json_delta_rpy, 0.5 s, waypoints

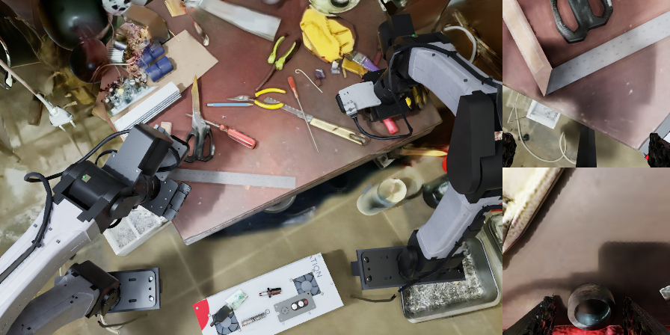R 342 -281 18, -1 7 -100, 98 21 0, 45. L 191 170 122, 25 -15 -96, -58 -81 -3, 86. Camera 8 17 898, 25 -2 -97, -9 -100 0

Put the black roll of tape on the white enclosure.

{"right": {"position": {"x": 2.6, "y": -0.9, "z": -3.5}, "rotation": {"roll": -0.1, "pitch": 0.4, "yaw": 0.1}, "grip": 0.19}, "left": {"position": {"x": -22.3, "y": 9.9, "z": 1.4}, "rotation": {"roll": 2.1, "pitch": 5.1, "yaw": -2.5}, "grip": 0.92}}
